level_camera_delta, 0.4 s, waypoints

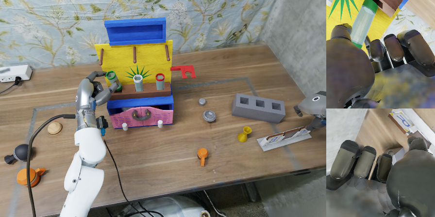R 528 663 412, 43 90 9, 11 4 -99, 41, tips -56 -135 236, -55 -187 237, -22 -139 139, -2 -145 133, 13 -153 127. L -175 540 507, 61 32 72, -77 0 64, 28, tips -52 151 217, -53 192 218, -21 150 135, -3 156 125, 14 163 110. Camera 793, 0 82 58, 100 0 0

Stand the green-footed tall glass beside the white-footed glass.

R516537504502481461503i500500500 L500500500500500500472i500500500r500500500
